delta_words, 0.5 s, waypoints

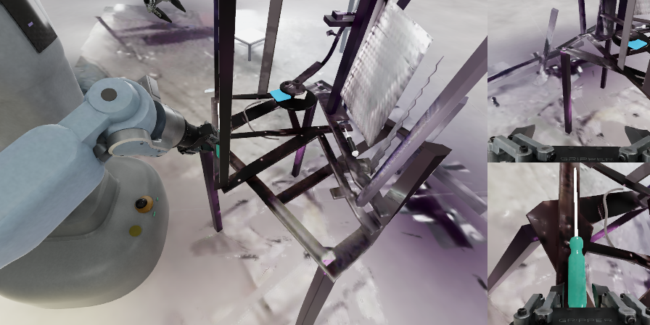R -67 440 457, 38 75 54, 86 -50 10, 34. L -225 304 964, 78 57 -24, -30 2 -95, 104. Camera 1026, 0 74 67, 100 0 0

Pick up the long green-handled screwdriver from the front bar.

R right 4 down 9 tipaway 1 cw 1 close 5
